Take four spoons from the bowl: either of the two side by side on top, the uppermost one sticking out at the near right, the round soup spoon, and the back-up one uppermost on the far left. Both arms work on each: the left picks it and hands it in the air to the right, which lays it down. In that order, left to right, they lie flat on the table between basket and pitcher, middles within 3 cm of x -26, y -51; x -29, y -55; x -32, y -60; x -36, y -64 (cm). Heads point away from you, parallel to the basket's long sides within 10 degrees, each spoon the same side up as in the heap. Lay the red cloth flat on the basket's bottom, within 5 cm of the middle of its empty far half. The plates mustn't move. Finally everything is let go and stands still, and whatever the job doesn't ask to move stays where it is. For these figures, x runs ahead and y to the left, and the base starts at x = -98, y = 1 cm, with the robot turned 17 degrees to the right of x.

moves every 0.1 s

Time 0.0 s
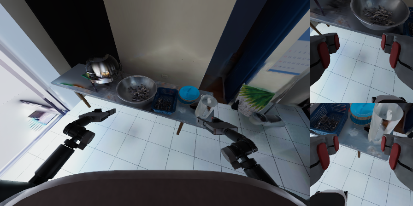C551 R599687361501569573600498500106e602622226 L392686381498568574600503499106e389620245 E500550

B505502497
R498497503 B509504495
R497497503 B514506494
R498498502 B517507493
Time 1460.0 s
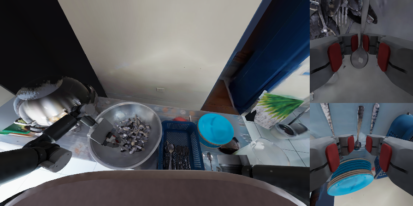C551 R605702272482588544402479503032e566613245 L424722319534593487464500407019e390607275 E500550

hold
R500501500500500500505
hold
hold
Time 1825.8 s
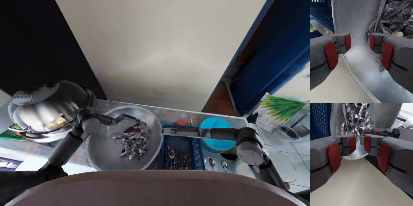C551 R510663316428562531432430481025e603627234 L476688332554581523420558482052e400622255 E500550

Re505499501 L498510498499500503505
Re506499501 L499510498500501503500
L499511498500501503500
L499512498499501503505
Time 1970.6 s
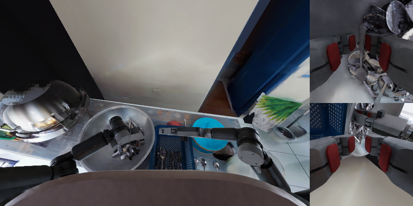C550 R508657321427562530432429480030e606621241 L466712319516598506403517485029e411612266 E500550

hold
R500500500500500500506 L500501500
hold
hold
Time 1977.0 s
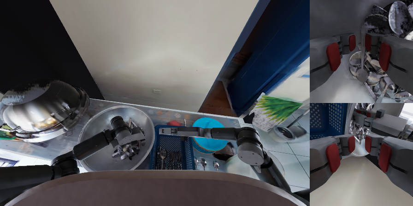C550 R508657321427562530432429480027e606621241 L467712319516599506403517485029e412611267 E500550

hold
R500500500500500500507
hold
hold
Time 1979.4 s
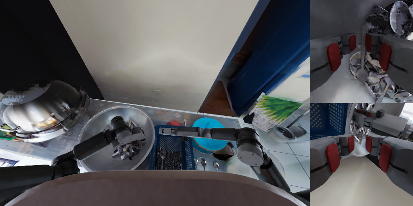C550 R508658321428562531432430481032e606622241 L467712319516598506403517484029e412611267 E500550

hold
hold
hold
hold
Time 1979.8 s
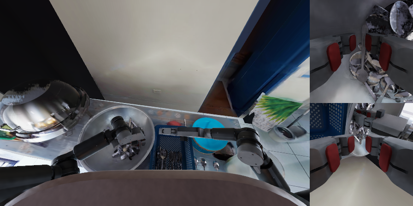C550 R508658321428562531432430481030e606622241 L467712319516598506403517484029e412611267 E500550

hold
hold
R501500500500500500505
R500500500
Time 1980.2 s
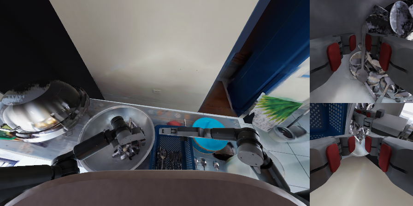C550 R508657321428562531432430481028e606622241 L467712319516598506403517484029e412611267 E500550

hold
R500500500500500500506
hold
hold
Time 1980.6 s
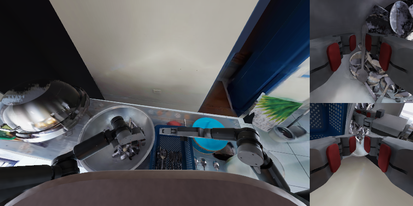C550 R508657321428562531432429481029e606622241 L467712319516598506403517484029e412611267 E500550

R500501500500500500506
hold
hold
R500500500500500500505
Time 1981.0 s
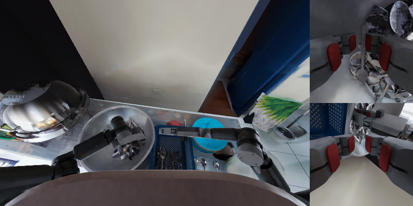C550 R508657321427562531432429481032e606622241 L467712319516598506403517484029e412611267 E500550

hold
hold
hold
hold
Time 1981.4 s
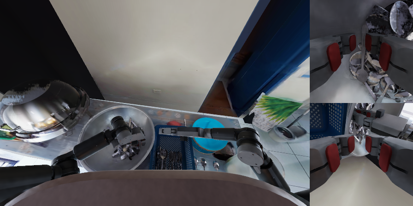C550 R508657321427562531432429481029e606622241 L467712319516598506403517484029e412611267 E500550

hold
hold
R501500500500500500505
hold
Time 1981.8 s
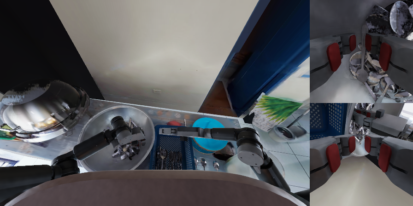C550 R508657321427562531432429481027e606622241 L467712319516598506403517484029e412611267 E500550

hold
R500500500500500500506
hold
hold
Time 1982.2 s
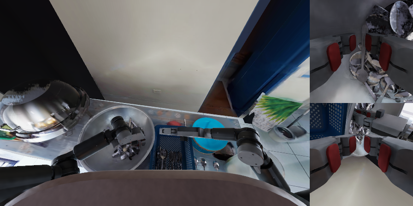C550 R508657321427562531432429481029e606622241 L467712319516598506403517484029e412611267 E500550

R500500500500500500505
hold
hold
R500500500500500500505
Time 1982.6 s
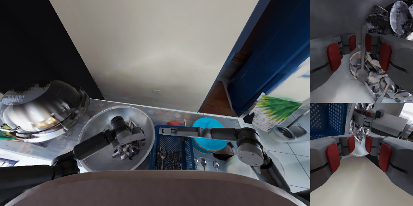C550 R508657321427562531432429481031e606622241 L467712319516598506403517484029e412611267 E500550

hold
L500496500
L498492500
L498490501
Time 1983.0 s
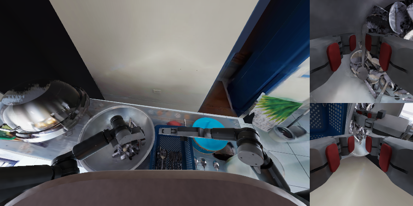C550 R508657321427562530432429481031e606622241 L467710319516598506403517484029e411611267 E500550

L497490501
L496493505502500497540
R500500500500500500506 L495495509503500495540
L494498507501500496517
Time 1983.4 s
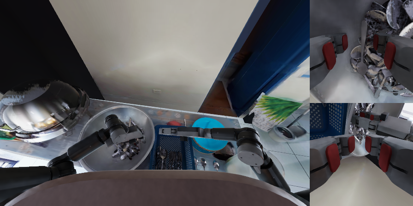C550 R508657321427562530432429481031e606622241 L466707321520598508403521485069e408613266 E500550

L495498507501500496500
R500500500500500500506 L495498508502500496500
L495498507502500496500
L496499506501500497500
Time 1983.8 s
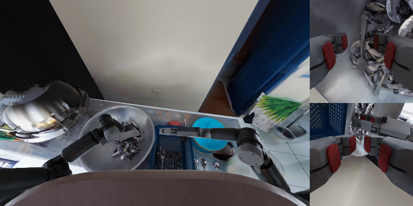C550 R508657321427562530432429481028e606622241 L464706324526596510405528485070e403614264 E500550

L496499506501500497500
L497498506502500497500
L496499505502500497500
L497500503
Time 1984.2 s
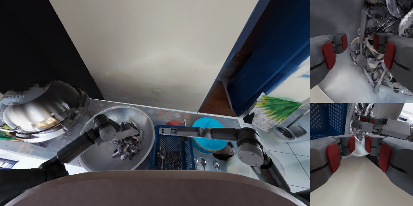C550 R508657321427562530432429481031e606622241 L462706327530594513406532486071e399615263 E500550

L497499504500500498500
L498499504501500498500
L497499503
R500500500500500500506 L498500502501500499500
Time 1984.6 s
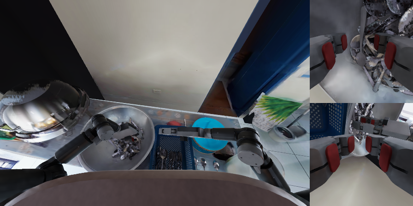C550 R508657321427562530432429481033e606622241 L462705328532594513407534486072e398615263 E500550

L498500503
L498499502500500498500
R500500500500500500506 L499499503
L498500503
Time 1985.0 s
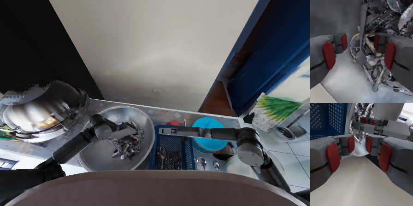C550 R508657321427562530432429481032e606622241 L461705329535593514408536486071e396615262 E500550

L499499502501501499500
L499499502
L498500502501500499500
L499500502
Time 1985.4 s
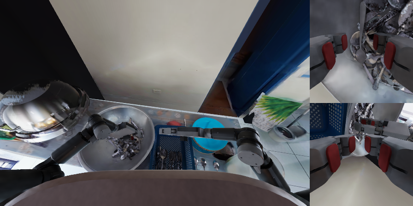C550 R508657321427562530432429481028e606622241 L461705330536592515408538487069e395615262 E500550

L498500502500500499500
R500500500500500500507 L499499502
L498499503501500499500
L498500503
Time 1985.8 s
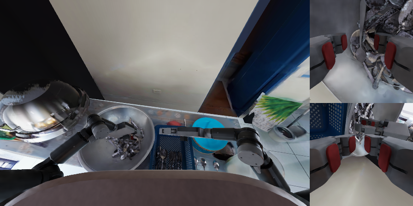C550 R508657321427562530432429481030e606622241 L460704331537591516409539487071e394615262 E500550

R500500500500500500506 L499500502
hold
hold
R500500500500500500506
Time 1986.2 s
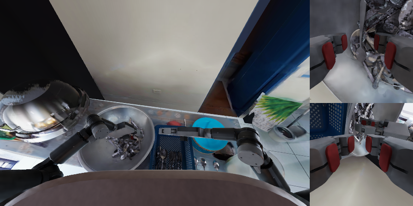C550 R508657321427562530432429481032e606622241 L460704331537591516409539487071e394615261 E500550

hold
hold
R500500500500500500506
hold
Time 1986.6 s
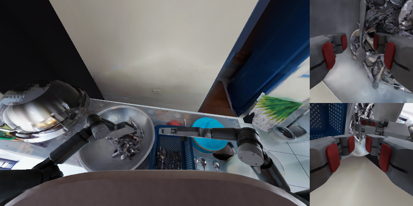C550 R508657321427562530432429481028e606622241 L460704331537591516409539487071e394615261 E500550

hold
R500501500500500500505
hold
hold
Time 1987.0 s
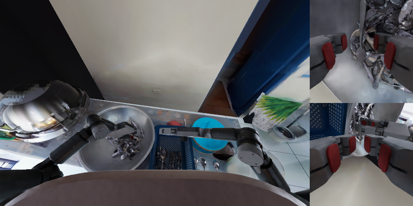C550 R508657321427562530432429481026e606622241 L460704331537591516409539487071e394615261 E500550

hold
hold
hold
hold
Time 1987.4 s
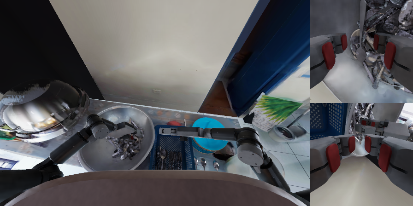C550 R508657321427562530432429481031e606622241 L460704331537591516409539487071e394615261 E500550

R500500500500500500505
hold
hold
R500500500500500500506
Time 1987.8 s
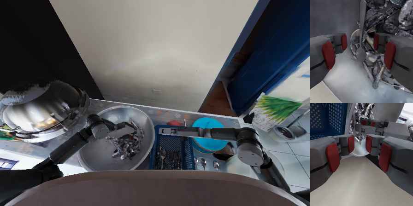C550 R508657321427562530432429481032e606622241 L460704331537591516409539487071e394615261 E500550

hold
hold
R500500500500500500506
hold
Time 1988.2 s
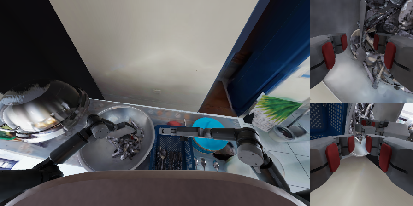C550 R508657321427562530432429481028e606622241 L460704331537591516409539487071e394615261 E500550

hold
hold
hold
hold
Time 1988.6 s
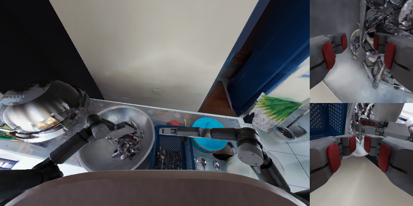C550 R508657321427562530432429481028e606622241 L460704331537591516409539487071e394615261 E500550

hold
hold
hold
hold
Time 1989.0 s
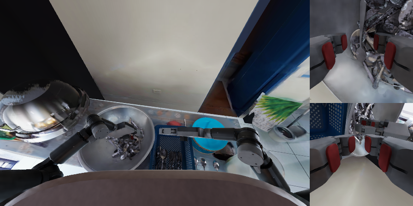C550 R508657321427562530432429481031e606622241 L460704331537591516409539487071e394615261 E500550

hold
hold
hold
R500500500500500500506
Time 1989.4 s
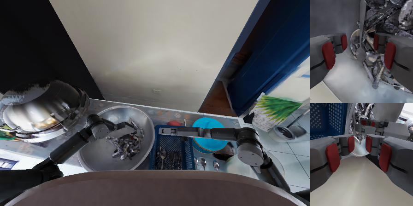C550 R508657321427562530432429481031e606622241 L460704331537591516409539487071e394615261 E500550

hold
hold
R500500500500500500506
hold
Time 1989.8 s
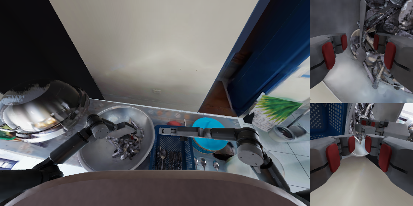C550 R508657321427562530432429481030e606622241 L460704331537591516409539487071e394615261 E500550

hold
R501500500500500500506
hold
hold
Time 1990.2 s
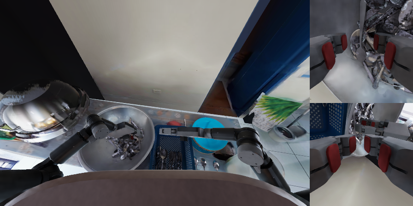C550 R508657321427562530432429481025e606621241 L460704331537591516409539487071e394615261 E500550

hold
hold
hold
hold
